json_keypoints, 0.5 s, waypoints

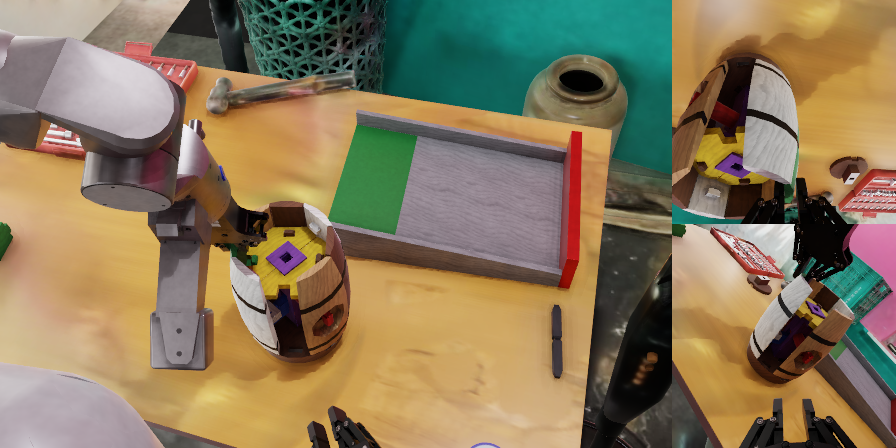R 245 -102 105, 87 42 -25, 49 -68 55, 18. L 403 24 166, 36 6 -93, -13 99 1, 11. Camera 12 -202 725, 60 17 -78, 19 -98 -8
{"right": {"points": [140.8, -152.4, 134.9, 236.0, -88.6, 94.3, 254.6, -114.4, 115.5]}, "left": {"points": [360.1, 16.9, 278.1, 401.1, 39.3, 166.5, 405.1, 8.9, 166.0]}}

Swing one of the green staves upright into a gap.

{"right": {"points": [140.9, -152.6, 134.8, 236.2, -89.1, 94.7, 254.3, -114.0, 115.1]}, "left": {"points": [360.1, 17.2, 278.4, 400.5, 47.0, 167.1, 406.3, 1.7, 166.4]}}
